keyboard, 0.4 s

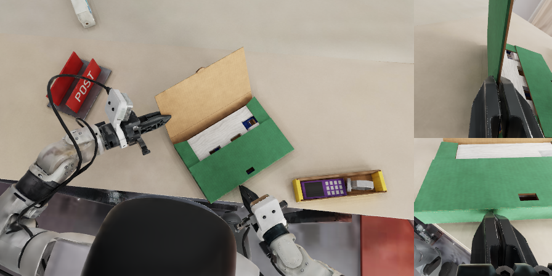R 80 654 79, -46 41 79, 86 0 51, 0. L -88 582 225, 86 26 45, 51 -33 -79, 3. Camera 684, 0 96 29, 100 0 0

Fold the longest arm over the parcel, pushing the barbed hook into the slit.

R> d2 f1 e1 L> d14 r4 s23 i12 j8 x3
